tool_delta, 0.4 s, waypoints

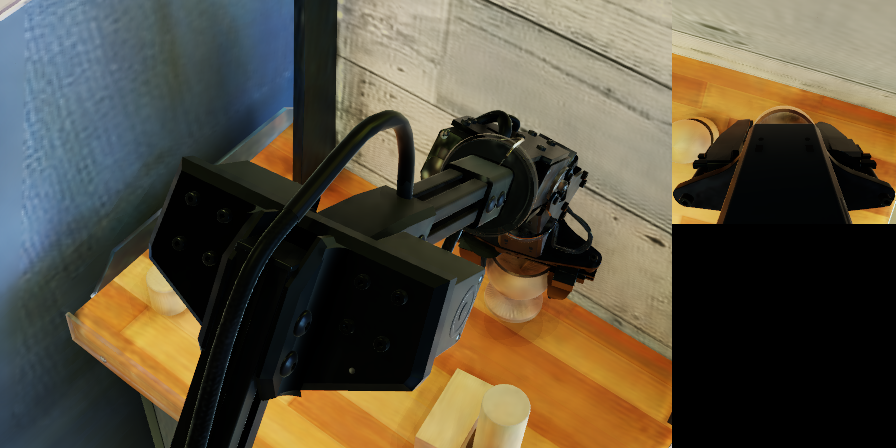R 127 605 455, 13 94 30, 92 0 -39, 48. Camera 671, 0 78 63, 100 0 0

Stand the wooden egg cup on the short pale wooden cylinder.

R476467450504501487488
